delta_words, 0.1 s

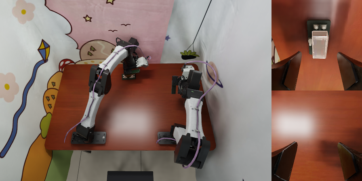R 249 835 443, 0 70 71, 100 0 1, 82. L -66 909 606, 20 98 0, 7 -1 -100, 72. Camera 970, -2 89 46, 100 2 0

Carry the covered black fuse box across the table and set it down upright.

R right 1 up 11 away 1 tipaway 4 cw 1 open 1 L right 0 tipaway 0 open 1
